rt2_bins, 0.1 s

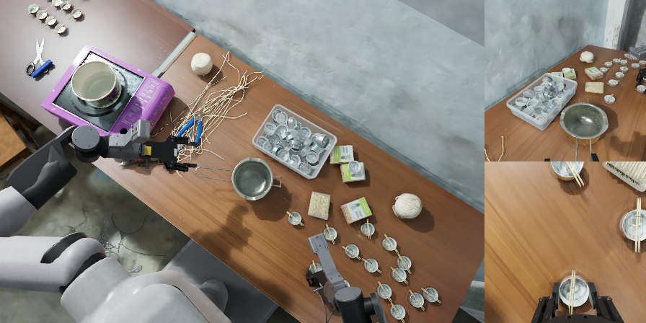R 318 -166 18, 13 22 -97, 87 -50 0, 37. L 298 310 176, 64 -63 -44, -71 -71 -1, 55. Camera 202 28 1034, 20 19 -96, 68 -73 0

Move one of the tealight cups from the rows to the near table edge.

0 128 128 136 128 128 128 148 128 128 128 128 128 128 50
